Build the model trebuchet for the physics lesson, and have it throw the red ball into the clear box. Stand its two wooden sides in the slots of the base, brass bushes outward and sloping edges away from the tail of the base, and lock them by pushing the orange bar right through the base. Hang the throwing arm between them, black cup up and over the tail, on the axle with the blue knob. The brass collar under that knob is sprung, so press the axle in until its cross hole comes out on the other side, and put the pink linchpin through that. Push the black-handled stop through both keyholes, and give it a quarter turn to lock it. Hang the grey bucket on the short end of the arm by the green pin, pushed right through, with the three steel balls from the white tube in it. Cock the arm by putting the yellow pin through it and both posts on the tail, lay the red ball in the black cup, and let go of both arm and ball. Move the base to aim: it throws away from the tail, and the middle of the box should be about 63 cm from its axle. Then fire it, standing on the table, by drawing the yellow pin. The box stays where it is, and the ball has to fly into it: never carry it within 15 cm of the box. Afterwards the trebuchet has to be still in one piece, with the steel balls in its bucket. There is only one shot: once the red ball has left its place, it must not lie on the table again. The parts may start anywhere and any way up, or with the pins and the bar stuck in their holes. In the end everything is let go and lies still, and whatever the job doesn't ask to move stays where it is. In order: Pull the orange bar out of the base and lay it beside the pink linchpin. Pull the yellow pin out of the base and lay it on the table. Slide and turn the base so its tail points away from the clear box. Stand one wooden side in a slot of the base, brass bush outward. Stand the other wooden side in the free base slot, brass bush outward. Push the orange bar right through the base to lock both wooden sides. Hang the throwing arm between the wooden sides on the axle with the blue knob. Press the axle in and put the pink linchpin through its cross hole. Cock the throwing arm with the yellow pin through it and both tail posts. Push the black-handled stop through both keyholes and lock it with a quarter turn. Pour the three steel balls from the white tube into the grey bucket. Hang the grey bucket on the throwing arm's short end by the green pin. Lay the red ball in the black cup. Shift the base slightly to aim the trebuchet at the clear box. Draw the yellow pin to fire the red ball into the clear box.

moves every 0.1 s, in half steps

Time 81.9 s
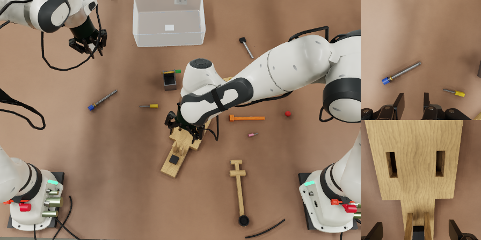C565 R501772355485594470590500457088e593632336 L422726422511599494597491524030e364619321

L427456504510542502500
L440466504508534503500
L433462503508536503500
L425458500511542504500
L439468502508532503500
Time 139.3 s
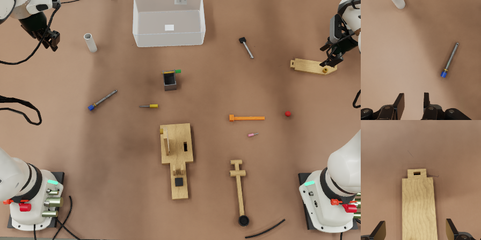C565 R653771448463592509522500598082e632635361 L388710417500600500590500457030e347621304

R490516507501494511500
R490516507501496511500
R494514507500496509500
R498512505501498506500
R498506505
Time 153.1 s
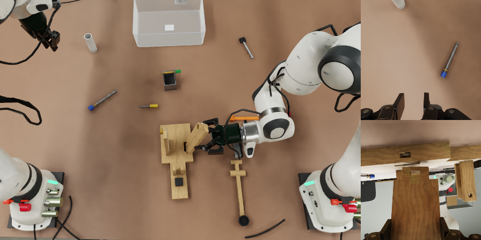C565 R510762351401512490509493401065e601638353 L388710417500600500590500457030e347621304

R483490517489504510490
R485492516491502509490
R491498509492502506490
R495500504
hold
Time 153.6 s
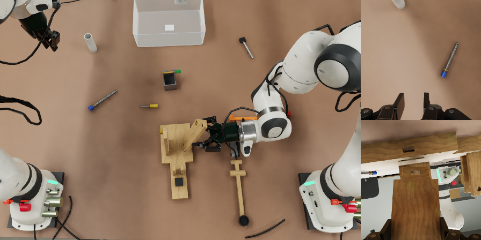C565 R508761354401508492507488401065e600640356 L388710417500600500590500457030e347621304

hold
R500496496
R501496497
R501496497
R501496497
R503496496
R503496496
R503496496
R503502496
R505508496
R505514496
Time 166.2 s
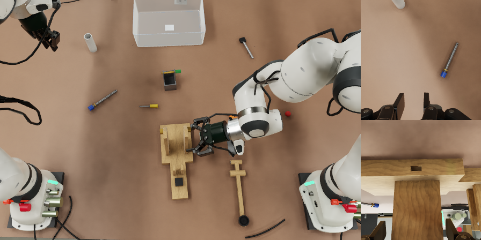C565 R502769352411545495506501400081e599630339 L388710417500600500590500457030e347621304

R506500499
R505502497
R504502498
hold
hold
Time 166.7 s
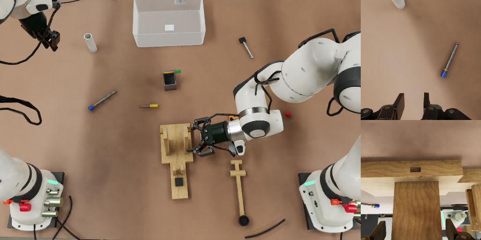C565 R503769352411545495506501400081e599630339 L388710417500600500590500457030e347621304

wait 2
R504496500
R512494501
R528486502
R541478503
R562466504
R579454503
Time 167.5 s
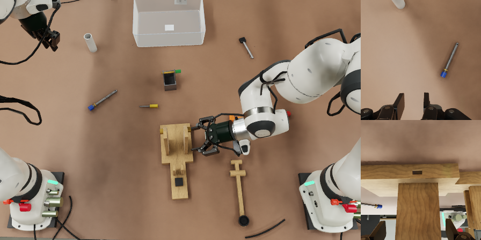C565 R508768353412547497505502400081e602627336 L388710417500600500590500457030e347621304

R572454502
R574446498495496504500
R578442492494494505500
R564450490494494505500
R553452482489488505500
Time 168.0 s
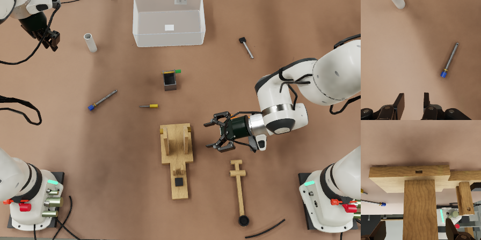C565 R520762354412547496505501400081e611621328 L388710417500600500590500457030e347621304

R544452471484484503500
R522460457476476500500
R504468447469470499500
R487480440463466493500
R480490439462464489500
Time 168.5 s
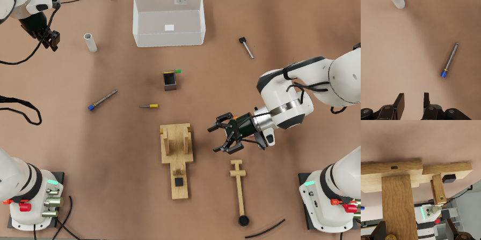C565 R525755345416548476520485403081e617619321 L388710417500600500590500457030e347621304

R477498442461464483500
R478506444463464478500
R484516448465464472500
R489522448466462470500
R496524453468464464500
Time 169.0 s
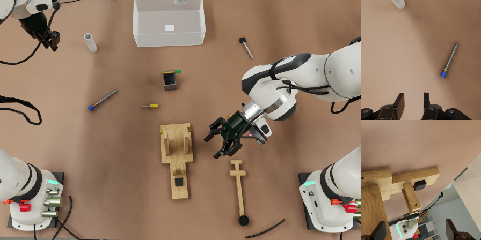C565 R524755336432554451534463413081e615619323 L388710417500600500590500457030e347621304

R503524459471466463500
R511522466476468458500
R516518473480468457500
R523514483482470453500
R527510492486472451500
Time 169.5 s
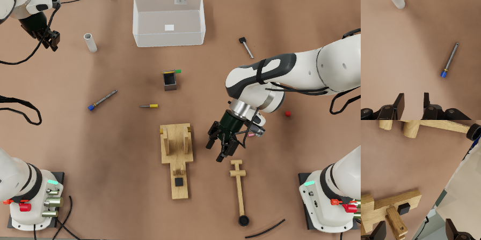C565 R528758332458563435535445424081e612621326 L388710417500600500590500457030e347621304

R534508502491474449500
R537508509496476449500
R540508519499478447500
R544508528502480448500
R545510539507482448500
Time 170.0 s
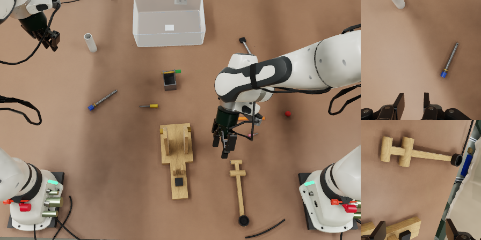C565 R534758335487574434524438425081e611621327 L388710417500600500590500457030e347621304

R546510547510484447500
R545510554515486447500
R544510561517486448500
R543512568521488450500
R542514575524488451500
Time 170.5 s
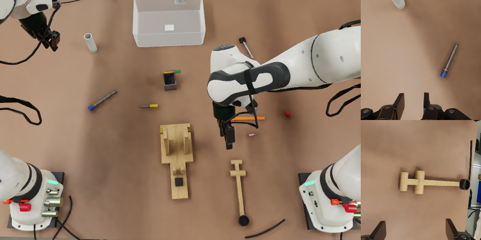C565 R542758345514583446511445417081e609622328 L388710417500600500590500457030e347621304

R540520581526490452500
R538526586529492453500
R532534591532492454500
R530542596534494455500
R524548599536494459500
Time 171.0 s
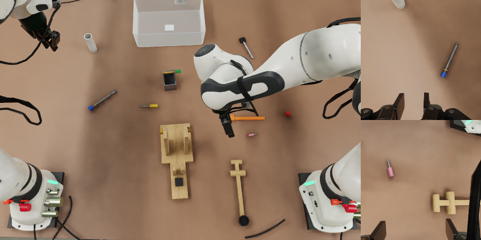C565 R547761361536588468502465406081e604625331 L388710417500600500590500457030e347621304

R522554598537494461500
R516546576526496470500
R512544572524496476500
R511540570523496478500
R511538570524496480500
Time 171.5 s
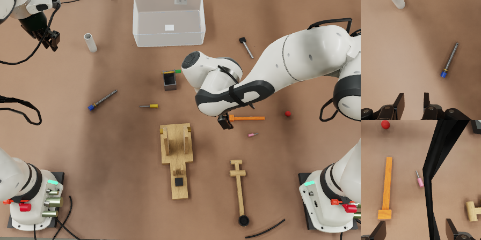C565 R549766373548586485499483401081e598629335 L388710417500600500590500457030e347621304

R507534557518496483500
R504532551515496484500
R504532547514496487500
R506530546514496487500e459528506
R506528541512494488500e459526502
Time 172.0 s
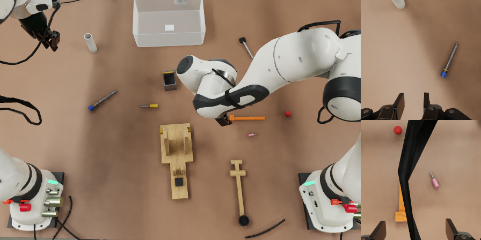C565 R549768379553585493497493400081e594631336 L388710417500600500590500457030e347621304

R505528539510494489500
R505526533508494489500
R505526535508494489500
R507526539509494491500
R508526536507496492500e465522501
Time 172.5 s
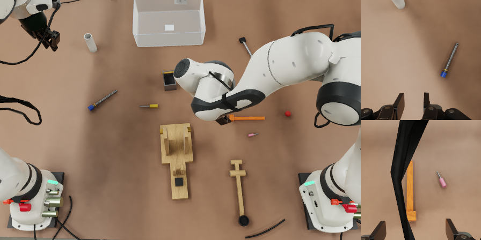C565 R549769382555584498498499400081e591633335 L388710417500600500590500457030e347621304

R507524530505496491500e469522499
R507522523503496492500
R503522516499496494500
R504522514499496494500
R507522514497496495500
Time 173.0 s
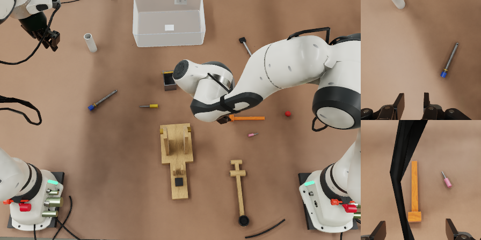C565 R549770383556583500498501400081e589633333 L388710417500600500590500457030e347621304

R506520513497496495500
R503514512
R502506508
R501498506
R502494504
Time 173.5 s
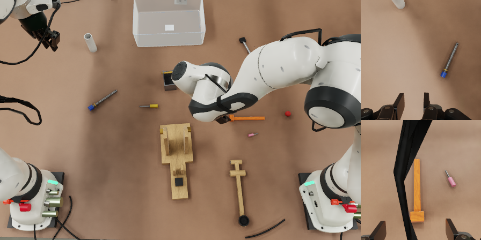C565 R549773385557582500500500400081e587636335 L388710417500600500590500457030e347621304

R503492501
R504492498
R505494497
R505494497
R505494496
R505494496
R505494496
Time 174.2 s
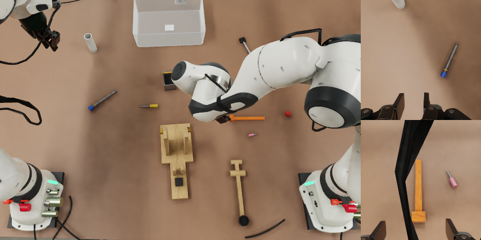C565 R549773385558582501501500400081e587636335 L388710417500600500590500457030e347621304

R503494496
R503496496
R503498496
hold
R503502496
R503502496
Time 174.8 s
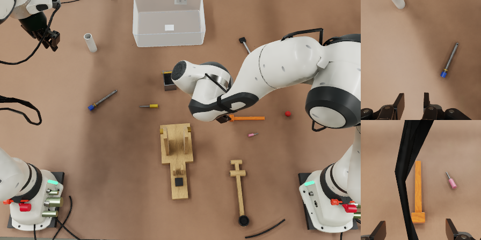C565 R549772385558581500500500400081e587635335 L388710417500600500590500457030e347621304

hold
hold
hold
hold
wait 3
R503514501501500502460
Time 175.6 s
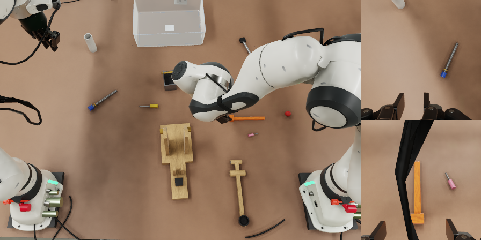C565 R550772385558581500500500400080e587635335 L388710417500600500590500457030e347621304

R507526501501500502460
R513546500501500502463
R515558504501500502473
R515564504503502501482e468524497
R510560506503502501492e463526493
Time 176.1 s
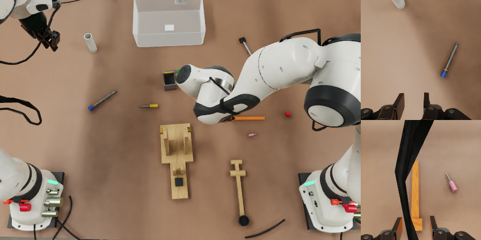C565 R554778384558581500500500400041e586636335 L388710417500600500590500457030e347621304

R507554506
R500546500
R497540499
R496536500e467520482
R496536502e466520479
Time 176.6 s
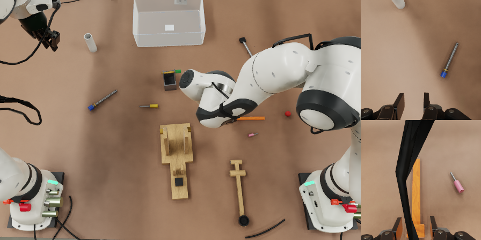C565 R556783385559581501500500400041e583638335 L388710417500600500590500457030e347621304

R494532501
R494530501
R495530503
R495526503
R493522503e477514484
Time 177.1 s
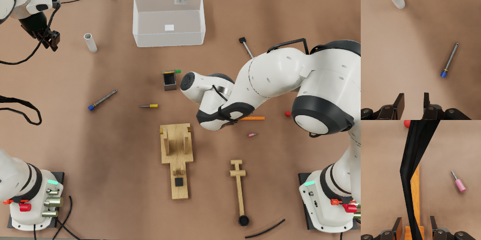C565 R557786384559581501500501400041e581639333 L388710417500600500590500457030e347621304

R490518502e477514484
R488516503
R488516503
R488516503
R491514504
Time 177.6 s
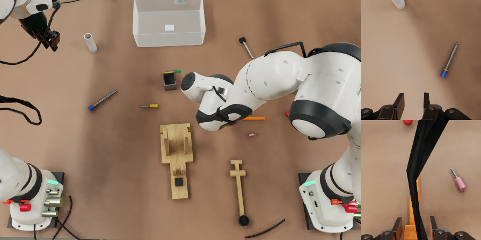C565 R557787384558582500500500400041e580640332 L388710417500600500590500457030e347621304

R493510503
R495504504
R495500504
R495498504
R496498502
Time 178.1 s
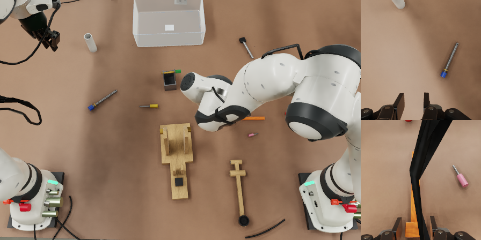C565 R556788385557582500500501400041e578641331 L388710417500600500590500457030e347621304

hold
hold
hold
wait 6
R501498497500500500460
R501498497500500500460
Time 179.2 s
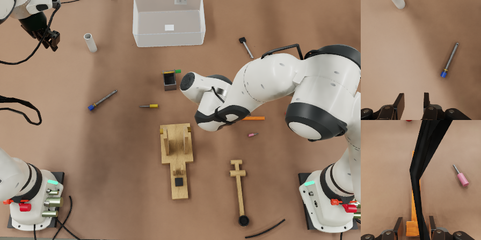C565 R556788385557582501500501400034e578641331 L388710417500600500590500457030e347621304

R501498497500500500461
R501498497500500500471
R502498499500500500474
R502498499500500500474
R502498499500500500474
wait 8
R502492499
R502486499
R504472498497498499490
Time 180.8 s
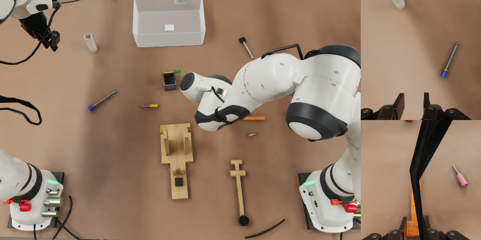C565 R556788385558582500500500400026e579641331 L388710417500600500590500457030e347621304

R504460500496494500490
R509446500490488502490e528468480
R513438500486480504490e538460478
R522434496478472506490
R525436488472466506490
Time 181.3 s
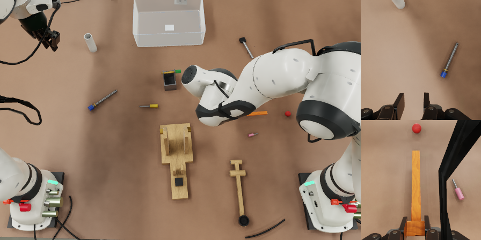C565 R557779385557582499510492401026e584636329 L388710417500600500590500457030e347621304

R528436485470462507490
R528436485468460508490
R528436485467458509490
R527436487468456511490
R525440488468454513490
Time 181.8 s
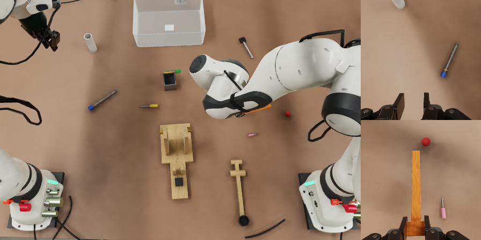C565 R561768382554584495535473410026e594629327 L388710417500600500590500457030e347621304

R524444486470454512490
R521452484471454514490
R518460483473452513490
R517470483474452515490
R516478482474452515490
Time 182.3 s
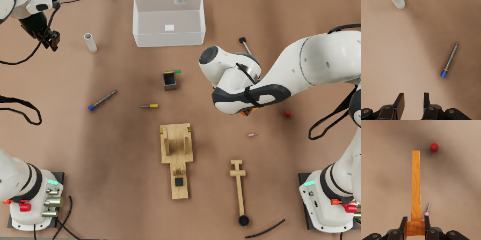C565 R563761378548587492560461430026e604623325 L388710417500600500590500457030e347621304

R514486482475452516490
R510492484475454518490
R503498483476454520490
R497502484475454523490
R491506482476454524490
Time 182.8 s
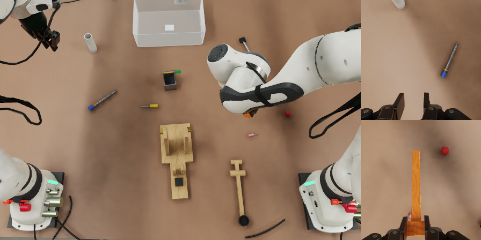C565 R566759375543590490580457459026e610621324 L388710417500600500590500457030e347621304

R489506481477454526490
R486506480480454527490
R486504480480456527490
R484504481481456529490
R483504482481454529490
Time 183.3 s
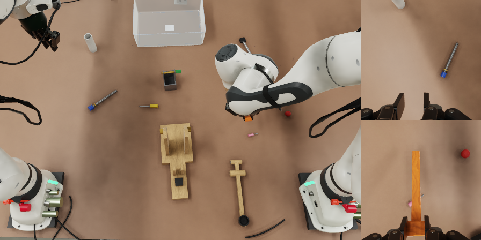C565 R565759371535593488593464491026e615619322 L388710417500600500590500457030e347621304

R482504484483454530490
R482504484485454529490
R480504485486454531490
R480502485488454530490
R479502488488454530490
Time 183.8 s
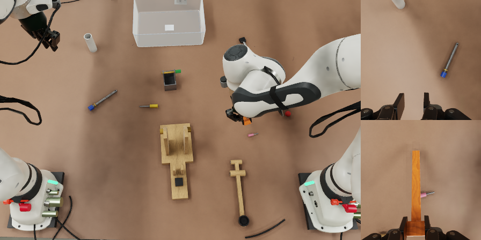C565 R562759367525596486595479524026e619618321 L388710417500600500590500457030e347621304

R480502490490454531490
R478502491492454530490
R479502492493454532490
R479502492495454531490
R479502492495454531490
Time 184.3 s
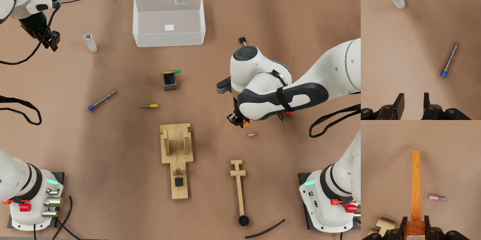C565 R560759365514598485585496553026e623618319 L388710417500600500590500457030e347621304

R476502491497454532490
R474502492497454532490
R474500492499452531490
R474500492502452532490
R474502492504452531490
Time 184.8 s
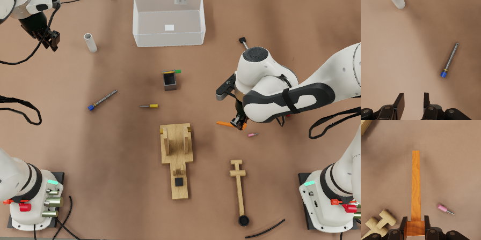C565 R557759363502599485564510576026e627617318 L388710417500600500590500457030e347621304

R475506494506454531490
R475510494506454531490
R476514496507454530490
R477522498510452531490
R479526497510452531490
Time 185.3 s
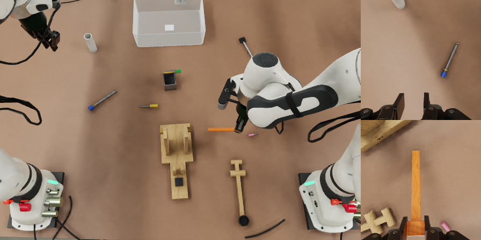C565 R554762361490599486535517592026e629617318 L388710417500600500590500457030e347621304

R479532499512452530490
R481534502513454527490e469502506
R483538506516454525490
R484542512520454524490
R486544513523454520490
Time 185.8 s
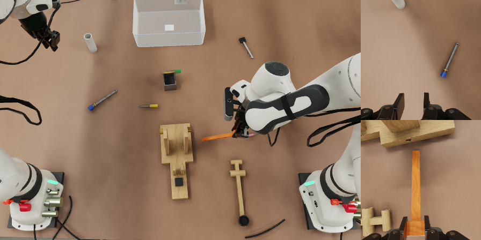C565 R551766358477596485503516599026e626617319 L388710417500600500590500457030e347621304

R487544515525454519490
R484542518523460516490
R484540523523466511490
R484532527521476508490
R480528534518484505490
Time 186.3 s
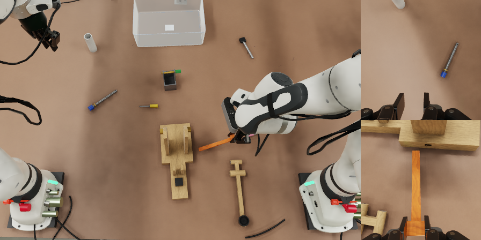C565 R548772355469594486478507597026e618618319 L388710417500600500590500457030e347621304

R480524534516488501490
R480522534515492499490
R484520532513494499490
R482520528513498499490
R481520526510500498490
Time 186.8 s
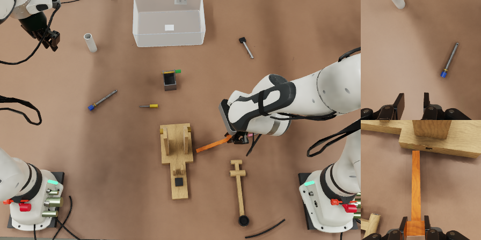C565 R546774356467594487473504596026e612620319 L388710417500600500590500457030e347621304

R483518526510500498490
R488514526510500498490
R492512526510500498490
R496510524508502498490
R496508524507502497490
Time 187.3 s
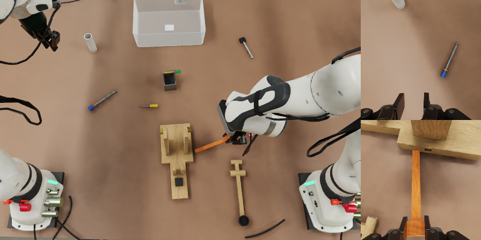C565 R544775356467594488473503596026e609620318 L388710417500600500590500457030e347621304

R496508524507502497490
R497506521507502497490
R500506518507502497490
R501504511
R503502505
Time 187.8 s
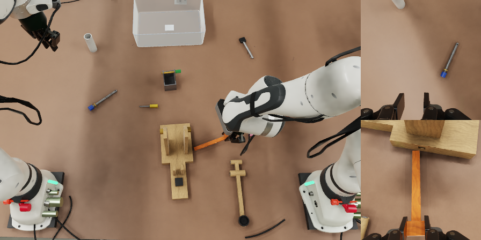C565 R544777359469595491473500596026e607621318 L388710417500600500590500457030e347621304

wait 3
R499496498
R498496496
R498496496
R498496496
R498496496
R499496498
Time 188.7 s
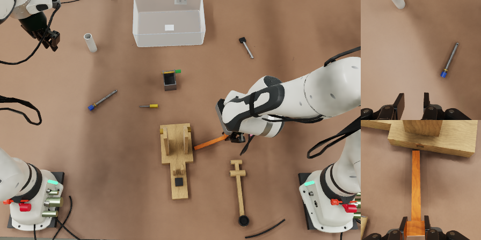C565 R544777359469595491474500596026e606621318 L388710417500600500590500457030e347621304

R498496496
R496494497500498500490
R496494495
R496494495499496498490
R499496498
